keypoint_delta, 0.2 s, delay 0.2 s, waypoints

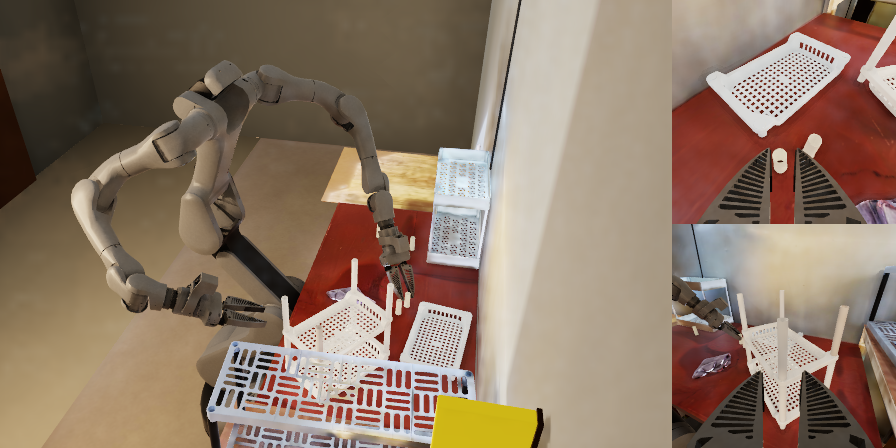R -212 1149 1225, 91 39 15, 16 0 -99, 50. L 241 1350 1542, 27 77 -59, -91 0 -42, 30. Camera 1398, 0 56 83, 100 0 0

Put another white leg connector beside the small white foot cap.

R500500501499500502500500493 L504449535484501494517500509
